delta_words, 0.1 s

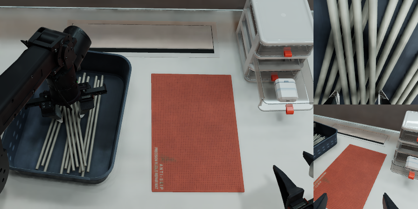R 260 643 248, -41 33 85, 90 2 43, 56. L -156 841 438, -1 100 -2, 97 1 24, 40. Camera 861, 4 87 49, 100 -5 0

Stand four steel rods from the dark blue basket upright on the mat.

R right 0 tipaway 0 open 1 L right 0 tipaway 0 close 5
